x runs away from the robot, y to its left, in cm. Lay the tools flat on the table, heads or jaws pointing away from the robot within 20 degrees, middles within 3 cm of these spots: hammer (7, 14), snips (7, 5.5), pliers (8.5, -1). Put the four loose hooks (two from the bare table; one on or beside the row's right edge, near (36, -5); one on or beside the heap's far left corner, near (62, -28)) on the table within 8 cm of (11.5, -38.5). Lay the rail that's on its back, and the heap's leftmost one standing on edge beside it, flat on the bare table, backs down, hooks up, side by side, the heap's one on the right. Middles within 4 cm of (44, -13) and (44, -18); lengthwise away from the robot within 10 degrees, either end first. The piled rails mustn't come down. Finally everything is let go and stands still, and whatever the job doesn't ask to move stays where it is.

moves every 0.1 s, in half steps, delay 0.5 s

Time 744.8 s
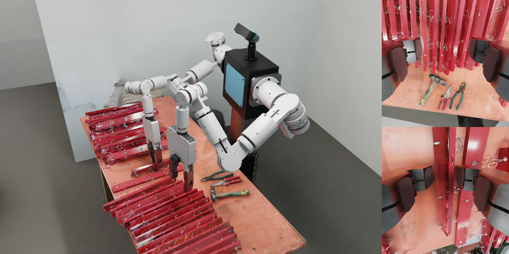C534 R451815619511596475540472413056e475733716 L487777543497600496443501582101e540726521

R502500513
R498500516498500499492
R498500518496500499492
R496500518
R493500514496500499495e486506527
R491498512491500495495e485512537
R488500517489502494500
R491498514488502493500
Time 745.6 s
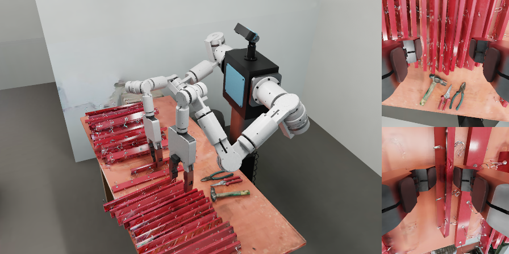C534 R452815621511596474541472413045e474735718 L487777543497600496443501582101e540726521

R493498512489500494500
R497498509493500495500
R497500509
R495500509
R496500505
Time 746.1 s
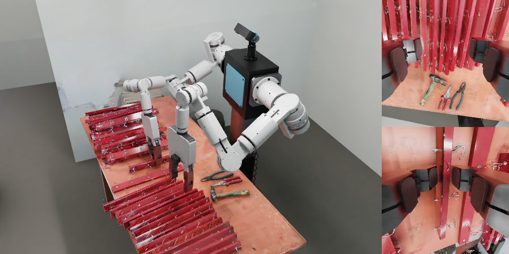C534 R451815625515593468540464415039e472740726 L487777543497600496443501582101e540726521

R498500506498500499500e491500518
R497500508e491500520
R492502510
R495500507
R496500505
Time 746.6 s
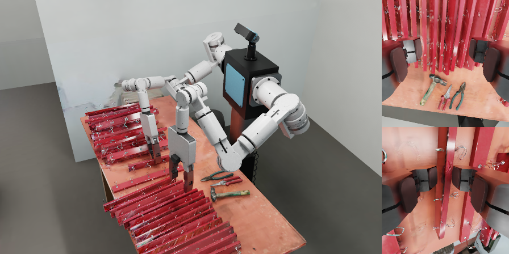C534 R450814627517591464539460417039e471743731 L487777543497600496443501582101e540726521

R496502505
R499502504
R499500504502500501500
R499500504
R498502506
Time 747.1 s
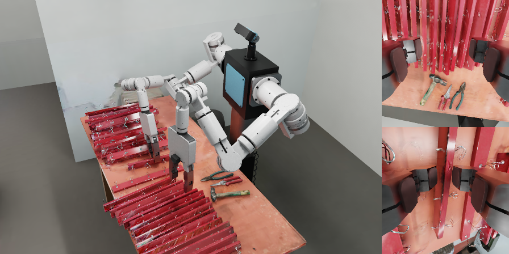C534 R449814628518591462538458418040e470743733 L487777543497600496443501582101e540726521

R496500505502500501500
hold
R497500501
R499502504
R498500506501500503500
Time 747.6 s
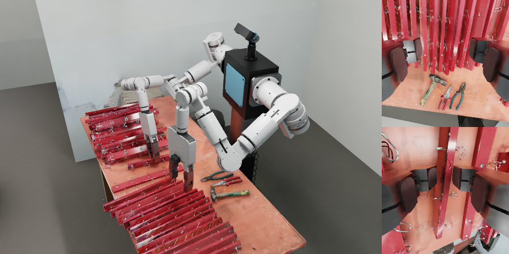C534 R448814629517591463539459418040e469743734 L487777543497600496443501582101e540726521

R498500506
hold
hold
hold
hold
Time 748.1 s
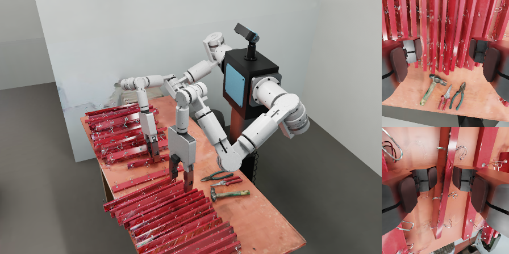C534 R448814630517592463539460417040e469742734 L487777543497600496443501582101e540726521

hold
R503502491508502501500
R507502481516502502500
R509500476518502502500
R509498474516502504500
R508500477512500502493
R513498475508500501493
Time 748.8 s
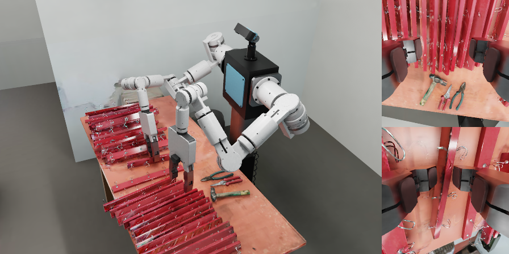C534 R447815631516592465539462416040e470741732 L487777543497600496443501582101e540726521

R517500476505500498496
R514500484501498496494
R509502488501498496494
R506502489501500498494
R502500494492500493500
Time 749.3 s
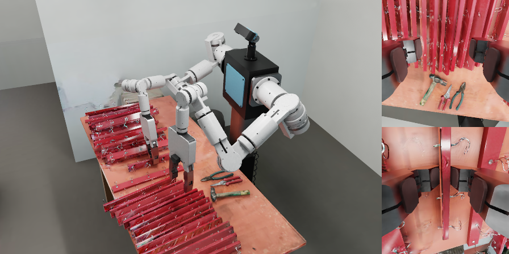C534 R447816627512597478537475411031e474734717 L487777543497600496443501582101e540726521

R497500501483498489500
R496500505477500487500
R497504508477502487500e481548570
R497502508476502489500e482544574
R493506514478500490500
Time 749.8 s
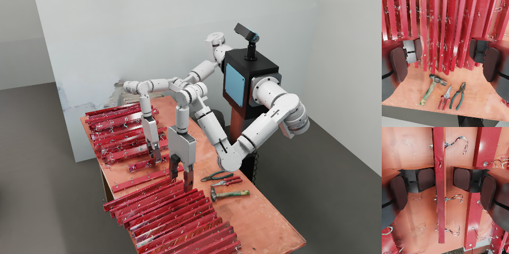C534 R450816624513597478538474411018e479737712 L487777543497600496443501582101e540726521

R494506511478500490500
R495502507476500489500
R497502508477502487500e495530560
R497504508477502487500e468508606
R494508511489500494500
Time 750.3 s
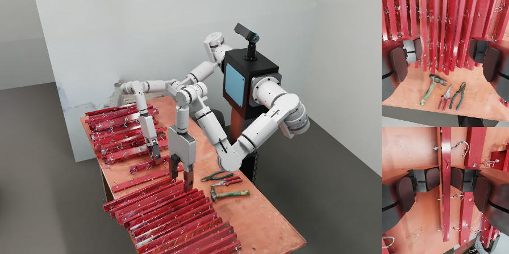C534 R451815624524588458534452419018e476747725 L487777543497600496443501582101e540726521

R493520521
R495506509e502504501
R497502501e509510493
R498500499e507510492
hold
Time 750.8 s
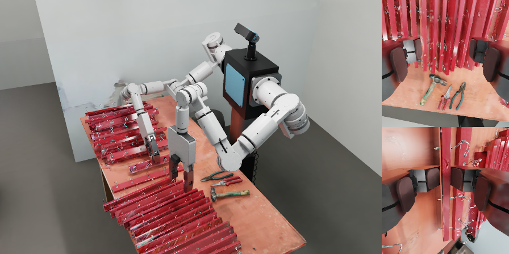C534 R450814624531574441528433431018e474754741 L487777543497600496443501582101e540726521

hold
Re510510491
Re513514488
Re513514488
Re511514487
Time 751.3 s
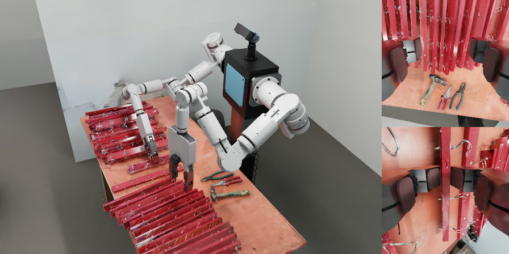C534 R449816626531575441528434431018e472752745 L487777543497600496443501582101e540726521

Re513514488
Re514514486
Re514514486
Re514516486
R502500490509500505500
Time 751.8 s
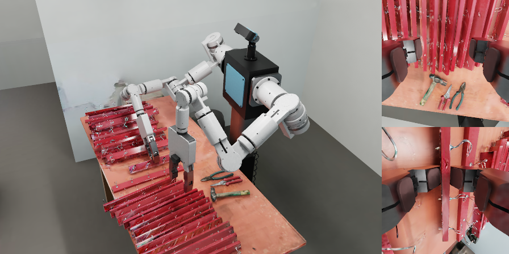C534 R450816626532575441529434431018e471752746 L487777543497600496443501582101e540726521

R503500480520500509500
R502498475524498511500
R499496474523498513500
R488496474516500510500
R478496473506500506500
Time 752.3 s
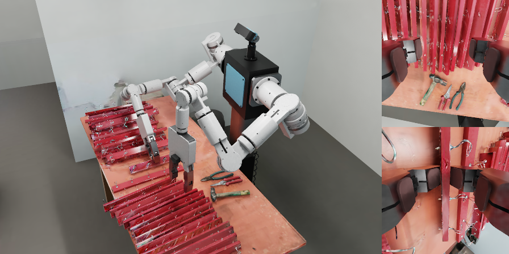C534 R450816626531576442529435430018e471751744 L487777543497600496443501582101e540726521

R471498475502500505500
R468498478500502506500
R465498479497504508500
R464500483497504508500
R464500483497504508500
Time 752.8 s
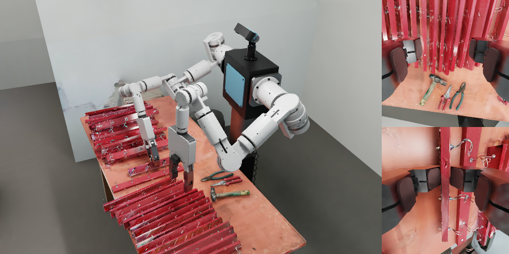C534 R449816619525586456534450420018e469739732 L487777543497600496443501582101e540726521

R464500483497506508500
R464500483497506509500
R464500483497504509500
R466498481492504505500
R472498484487504502500
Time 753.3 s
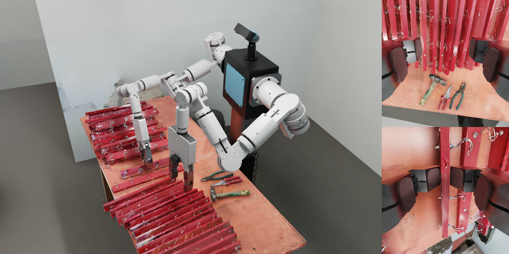C534 R439816615518587455534451419018e468734728 L487777543497600496443501582101e540726521

R480500484484504498500
R482502485482504498500e498524529
R490502486481504495500e503536539
R494506494479504494500
R499504497486502497500
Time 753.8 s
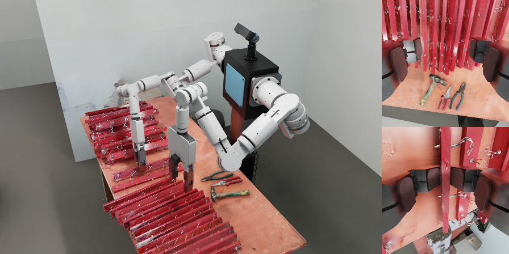C534 R430816609510586450534450420018e468735728 L487777543497600496443501582101e540726521

R501504503
hold
hold
hold
hold
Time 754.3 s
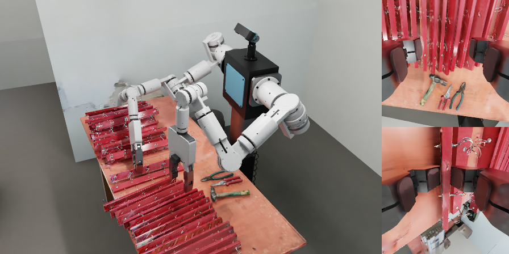C534 R427816605510575435529435429018e469744736 L487777543497600496443501582101e540726521

R499496502500500500508
R499490504500500500508
R495492509500500500506
R494494511
R493496514502502501500
R493498514504502501505
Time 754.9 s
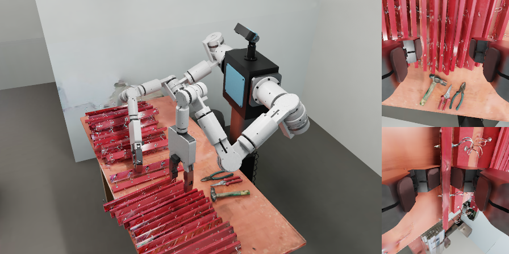C534 R426816606510575434529435430020e470745738 L487777543497600496443501582101e540726521

R492500516
R492500516502500501500
R492500516504500501507
R492498516506500502500
R496482516507500505500
